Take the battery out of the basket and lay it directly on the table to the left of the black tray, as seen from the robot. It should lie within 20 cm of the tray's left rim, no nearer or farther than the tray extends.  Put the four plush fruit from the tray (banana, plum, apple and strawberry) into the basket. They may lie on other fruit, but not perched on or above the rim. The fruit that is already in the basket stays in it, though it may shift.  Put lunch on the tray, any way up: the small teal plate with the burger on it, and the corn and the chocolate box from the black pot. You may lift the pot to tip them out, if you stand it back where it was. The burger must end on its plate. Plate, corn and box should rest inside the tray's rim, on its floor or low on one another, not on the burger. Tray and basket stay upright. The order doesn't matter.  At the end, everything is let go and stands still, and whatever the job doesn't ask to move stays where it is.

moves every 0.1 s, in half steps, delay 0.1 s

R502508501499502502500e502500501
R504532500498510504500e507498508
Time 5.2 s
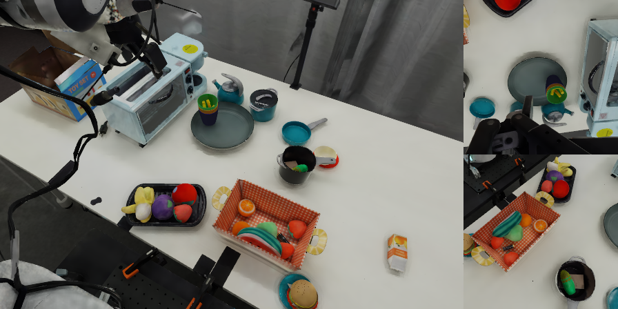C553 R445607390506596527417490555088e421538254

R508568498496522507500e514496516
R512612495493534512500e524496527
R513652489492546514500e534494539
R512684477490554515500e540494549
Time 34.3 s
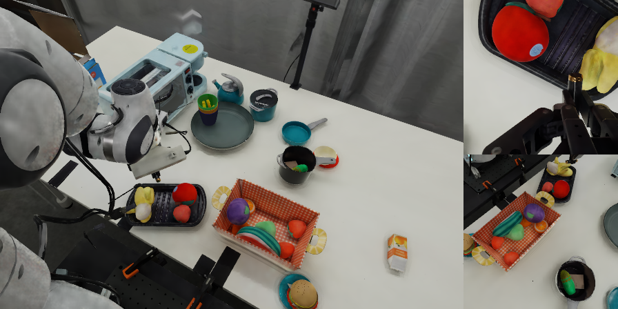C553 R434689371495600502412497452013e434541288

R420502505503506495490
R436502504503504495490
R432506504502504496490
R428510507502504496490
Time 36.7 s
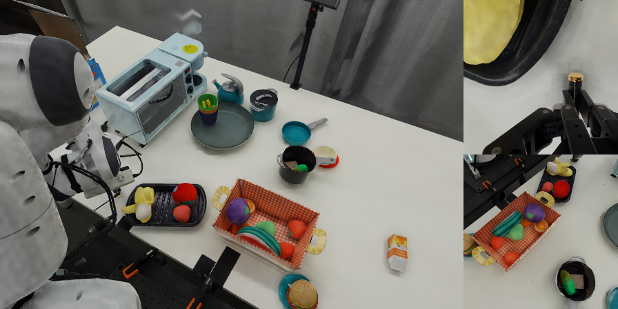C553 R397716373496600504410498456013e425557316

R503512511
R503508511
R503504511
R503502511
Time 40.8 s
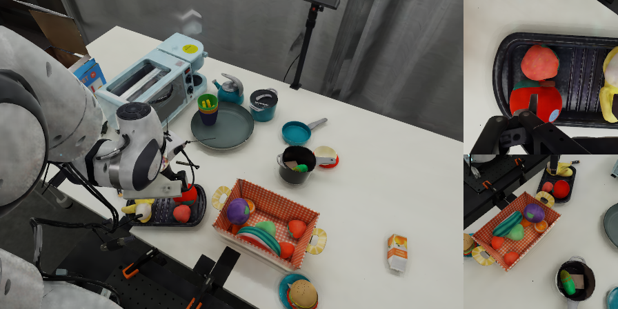C553 R448693354501600499400501496078e435539281

R533494477504506502500
R527494480502506501500
R522494480
R521494482502504501500
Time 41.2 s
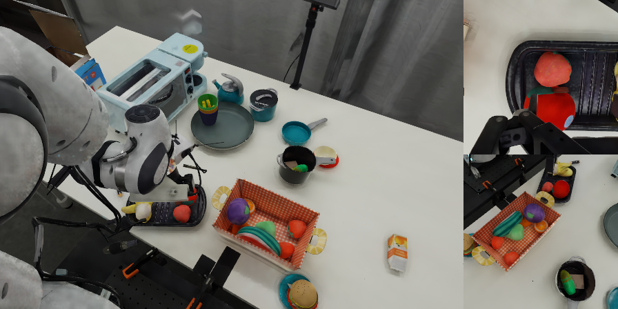C553 R452693352501600499400501499078e435539281

R517494482
R517494482
R517494482502502501500
R514494482
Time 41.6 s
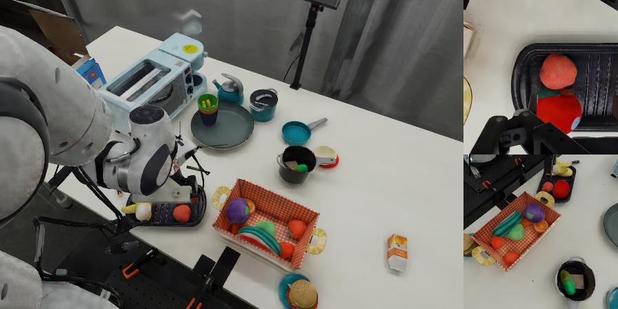C553 R454693352501600499400501501078e436539280

R510492485
R506492485
R505492487
R503492486
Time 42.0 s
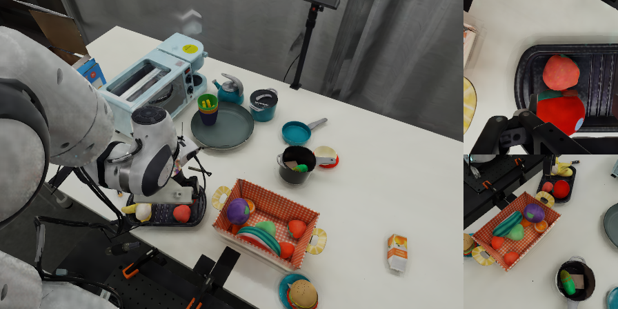C553 R455693351501600499400501502078e436539280

R503494486
R502494488
R502494492
R500496496
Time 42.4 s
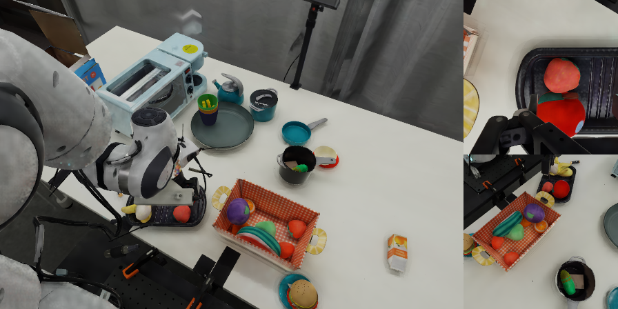C553 R455692350500600499400500501078e435539279

hold
hold
R498502504
R500504504
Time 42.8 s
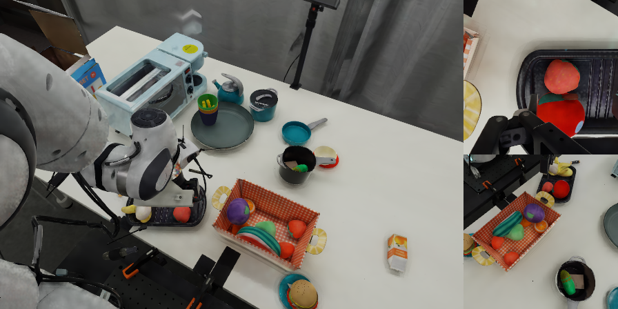C553 R455691349500600500400500501078e435538277

R500504504
R500504504
R500504504
R500504504
R500504504
R500504504
R500504504
R500502504
R500502504
R500500504
R500500504
hold
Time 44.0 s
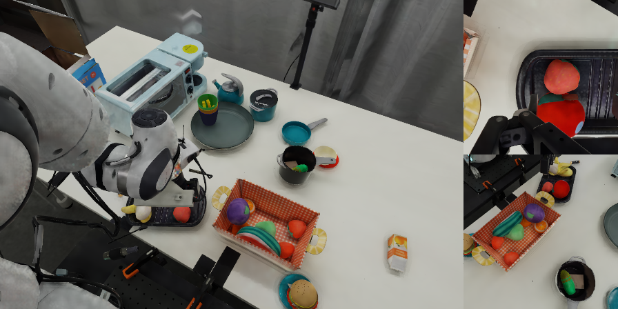C553 R455692349500600500400500501078e435538278

hold
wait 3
R500530500
R503558499
R505580496
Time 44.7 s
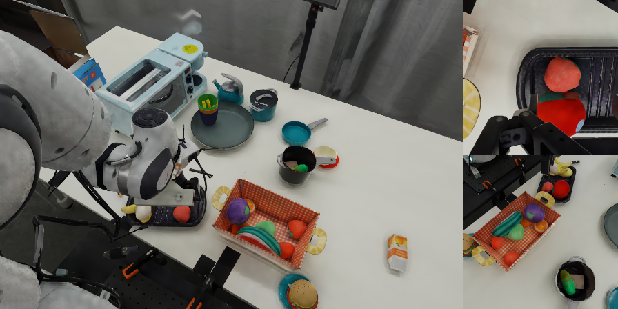C553 R455693350500600501400500501078e436539281

R504572493
R506568492
R508556498
R511548501
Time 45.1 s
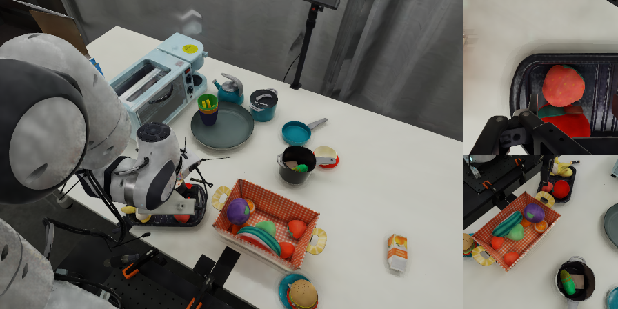C553 R455703349499600500400499501078e440543291

R510542503
R508536502
R505530503
R504526502
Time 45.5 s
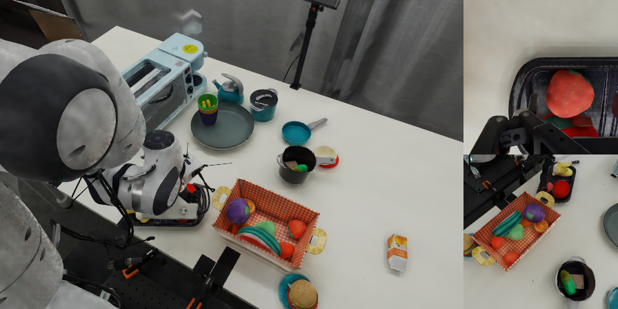C553 R456709349499600500400499501078e443546297

R502522501
R502520501
R502518501
R502514501
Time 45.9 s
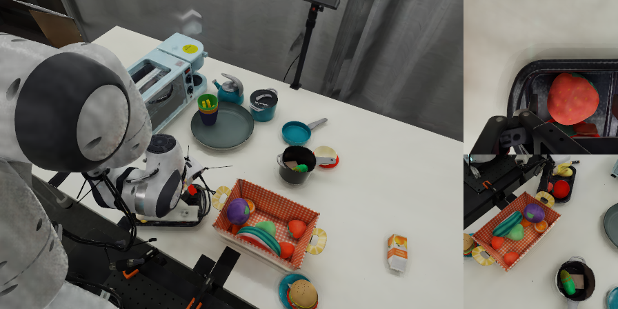C553 R456712349499600500400499501078e445548301

R502508501
R502504501
hold
hold
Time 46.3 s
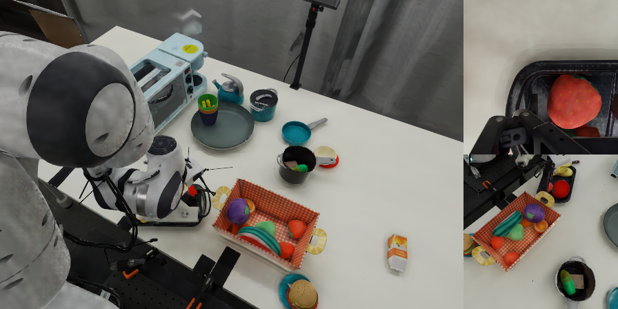C553 R456713349499600500400499501078e445548302

hold
hold
hold
hold
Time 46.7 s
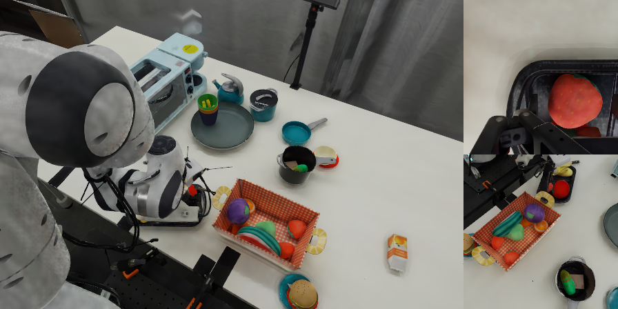C553 R456713350500600500400500501078e445549302

hold
hold
R501498498502500501460
R501498498502500501460
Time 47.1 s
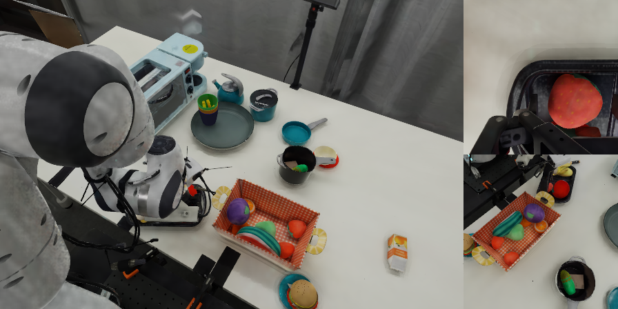C553 R456713350500600500400500501075e445549302

R501500498502500501460
R500500496500500500460
R500500496500500500460
R498500495500500500460
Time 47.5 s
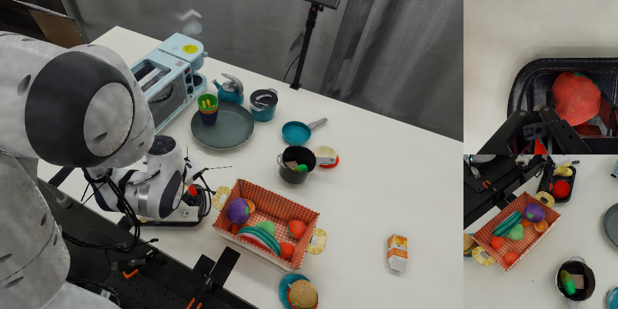C553 R456713350500600500400500501045e445549302

R498500495500500500460
R498500495500500500460
R500500496500500500460
hold
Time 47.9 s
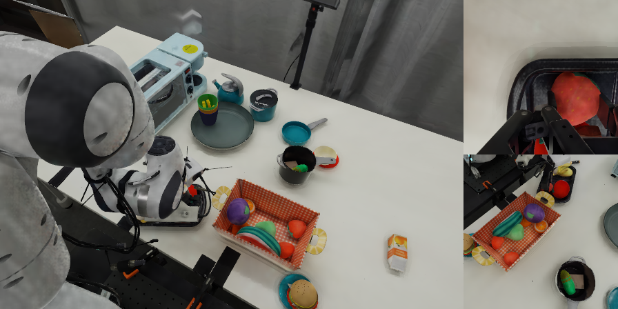C553 R456713350500600501400500501045e445548302

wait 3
R501454498
R501410498
R505368498
R509336496
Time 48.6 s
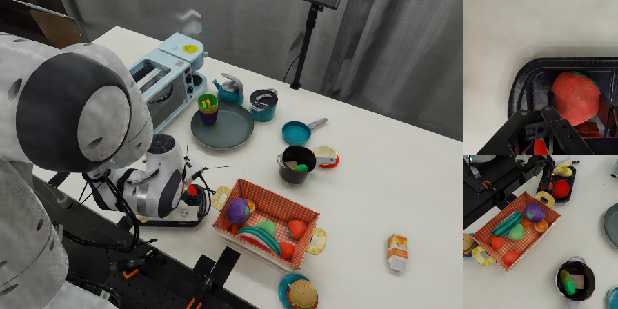C553 R456708350500600500400500502045e443545295

R530328491501504498490
R544332485501508498490
R563368479502510501490
R575402479502512501490
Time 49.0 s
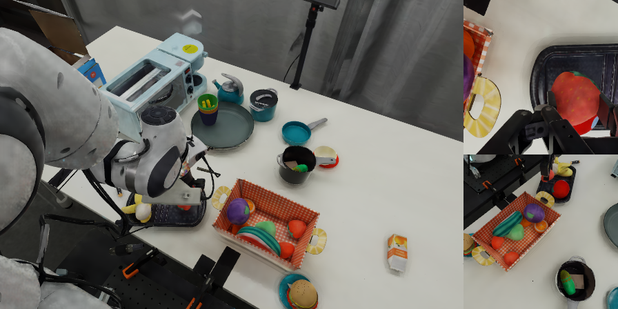C553 R463686350502600500400502505045e435538275

R578432481501514503490
R581458484500514504490
R584472491500514504490
R590478498498514504490
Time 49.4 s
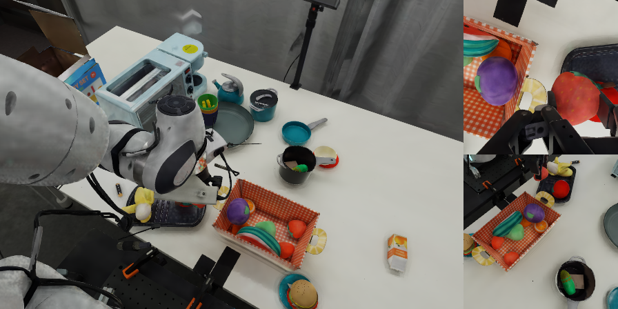C553 R476679346502600501401502514045e432537266

R593484500498514504490
R597488502498514504490
R601492502495514504490
R603496503495512504490
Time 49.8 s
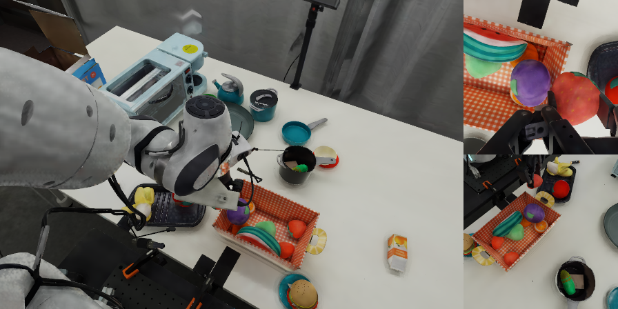C553 R489677343502600503403501523045e435537268

R605496504495512504490
R605496504496512503490
R605496504496512503490
R605496504496514503490
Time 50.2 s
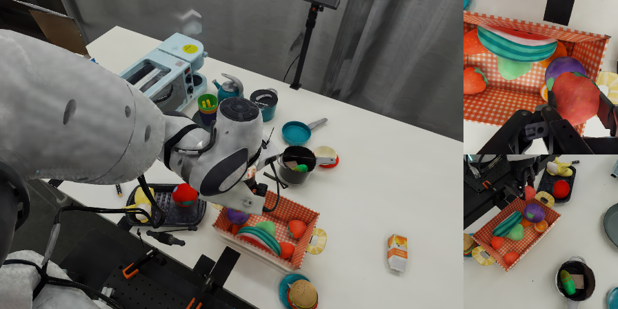C553 R504676341502600503405501531045e440538272

R604496506495514504490
R604506506495512504490
R603516507495512504490
R598526507497512505490
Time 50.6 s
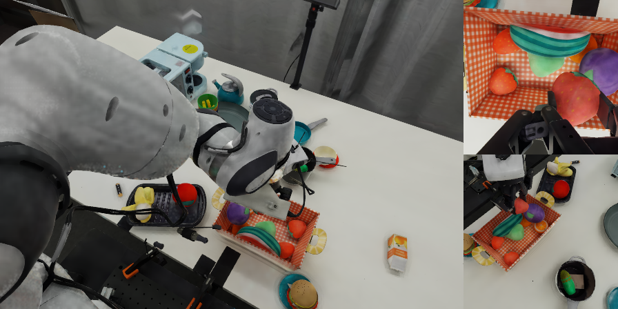C553 R519676339503600501408502539045e446540277

R582548512497510505490
R568568516499508506490
R557580521500508504490
R543592525
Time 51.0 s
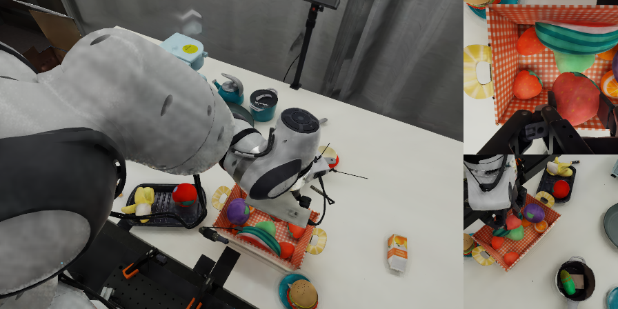C553 R529684337501600499410502544045e454543284

R531598526
R522596527
R517572527
R513562530
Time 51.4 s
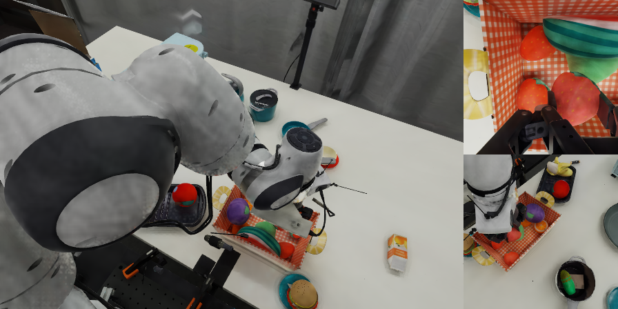C553 R531696336501600498411502546045e461548291

R513550532506498501490
R511544531506498501490
R509540530506498501490
R508534527
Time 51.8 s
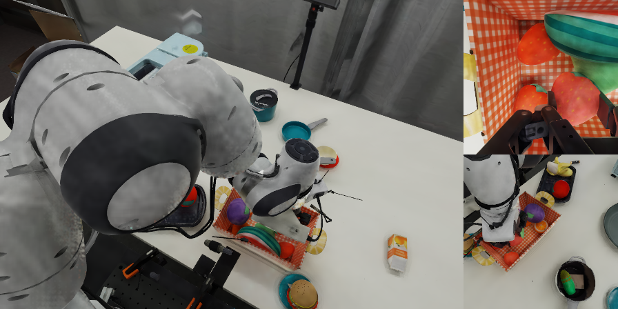C553 R532704337501600498411502545045e466553296

R507530529
R507526529
R505524528
R505520528
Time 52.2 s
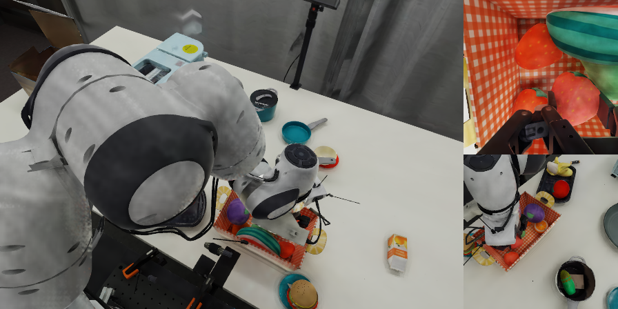C553 R532708337501600499411502545045e468555298

R504518527
R505518528
R506514526
R506510526
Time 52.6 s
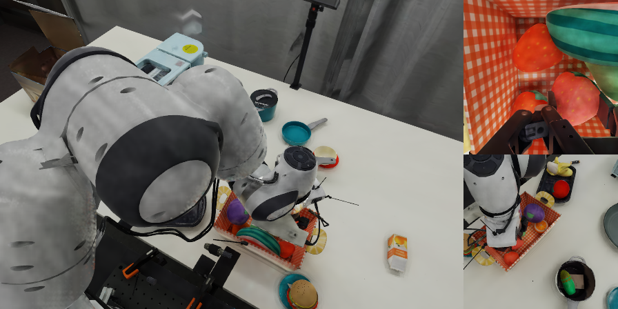C553 R532710337501600499411502545045e469556299

R505506525
R504504527
R504504527
R506504523
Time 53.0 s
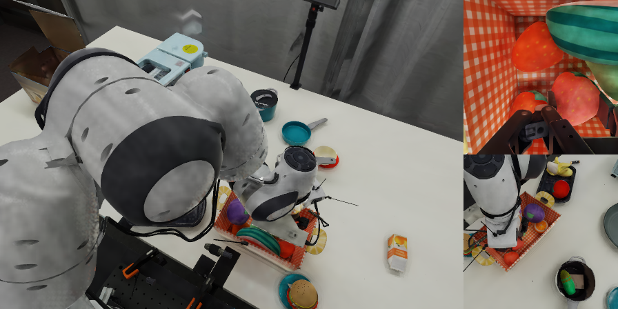C553 R532710338501600500411501545045e470557299

R505504516
R503502506
hold
hold
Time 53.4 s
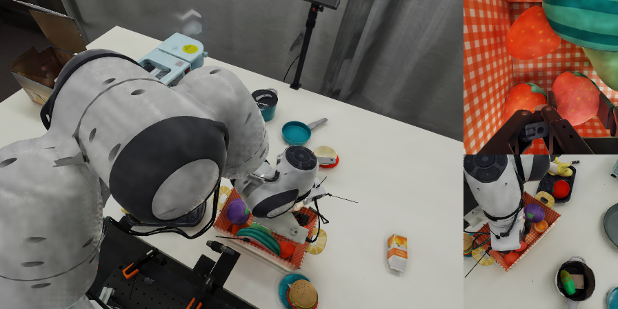C553 R533711340501600501411500545045e470557300

hold
hold
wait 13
R498498499499500502521
R498498499499500502521
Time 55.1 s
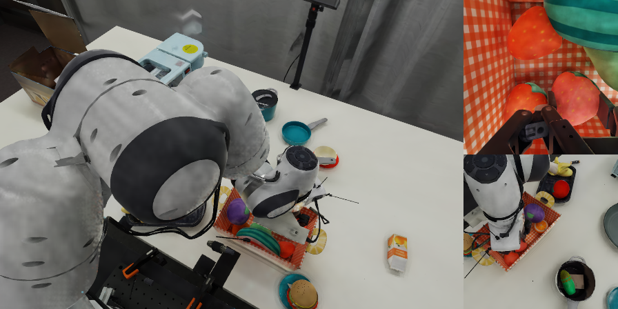C553 R533711340501600501411500545045e471557300

R498498499499500502521
R500498500500500500514
R500498500500500500505
hold
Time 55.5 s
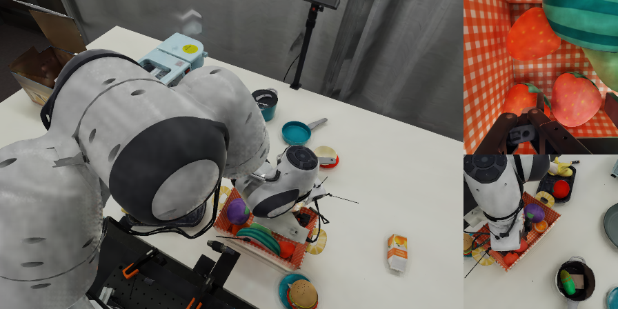C553 R533711340500600501411500545066e470557300

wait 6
R501458498
R500416500
R501374498
R500348496
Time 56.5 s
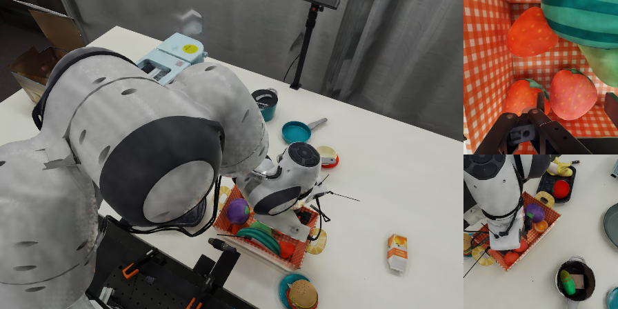C553 R533704341499600501410499544066e467554296

R475350500499498497500
R448362504497494496500
R420412509497490496500
R404456514497488496500
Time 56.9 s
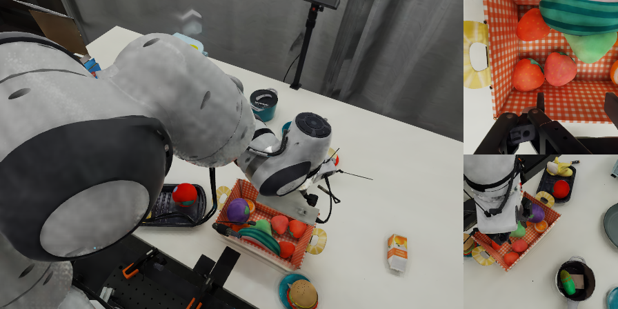C553 R529683343499600502409499542066e457545287

R401490515496488498500
R402510518496486498500
R406516522497486496500
R414514524498486495500
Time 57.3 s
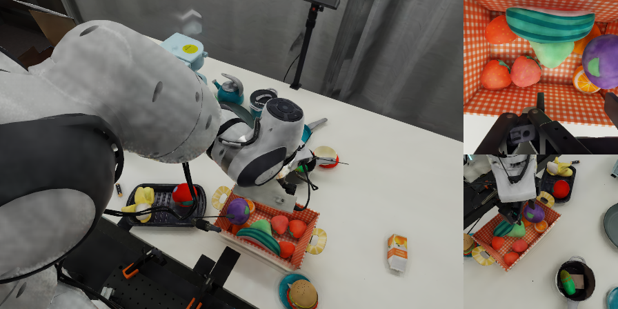C553 R514682346497600500406497534066e450542283

R415512527501486494500
R416512530501486494500
R419510529502486492500
R417512528502486492500
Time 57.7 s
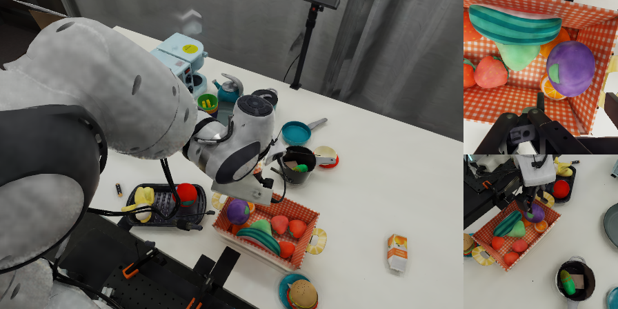C553 R500684350497600499404497527066e446541283

R416512530504486493500
R416512530504486493500
R417510533503486495500
R415510532503486495500
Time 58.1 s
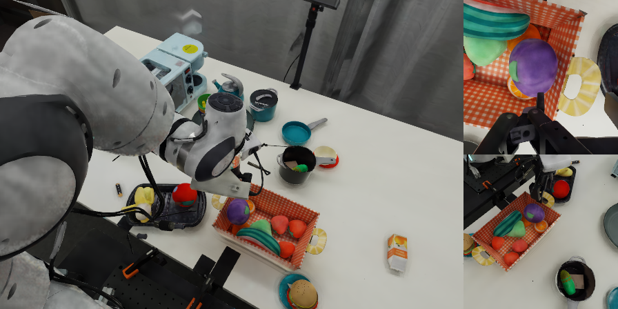C553 R487686354498600499402498519066e443540283

R419510534503486495500
R417512533504486493500
R417512533504486493500
R422512531504488493500
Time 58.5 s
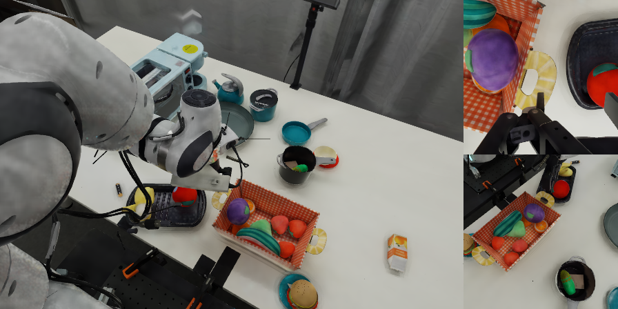C553 R475687358498600498401498512066e441540283

R444510524505492496500
R454508523505492496500
R464508521505494496500
R464508521505494496500
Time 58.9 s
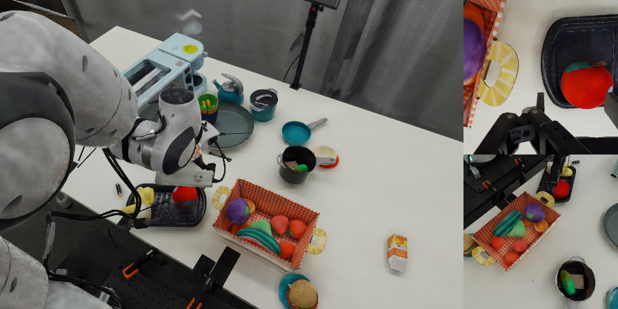C553 R465688361498600498400498505066e439540284

R466510521505496496500
R469510520505496496500
R476510519505498496500
R479510518504498497500
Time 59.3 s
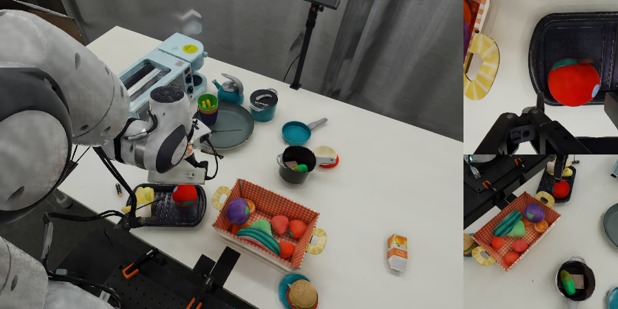C553 R461689362499600499400499503066e438540285

R482512517
R487512516
R487512516502498496500
R484512517
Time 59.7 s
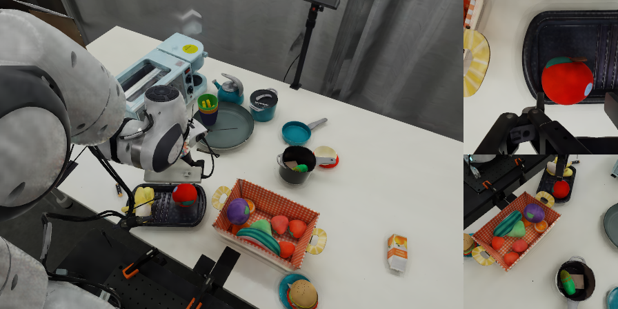C553 R458689363499600499400499502066e438540285

R487512516
R490512515
R495512513
R498512512
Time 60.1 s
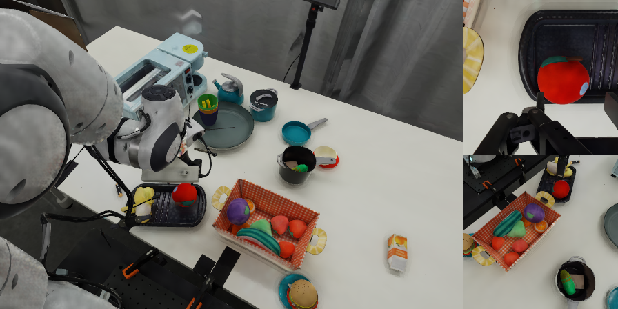C553 R457689363499600499400499501066e438540285

R500512513
R499508511
R500504509
R503500506
